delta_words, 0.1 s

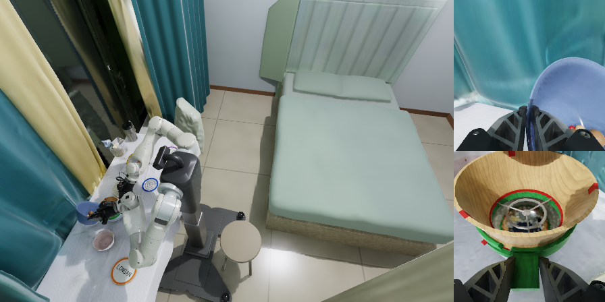R -695 1442 746, -46 70 -55, -77 0 64, 24. L -769 1289 553, -94 21 -28, -26 12 96, 3. Camera 1519, 0 78 63, 100 0 0

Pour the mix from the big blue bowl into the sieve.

R right 0 close 24 L right 3 down 3 ccw 1 close 3
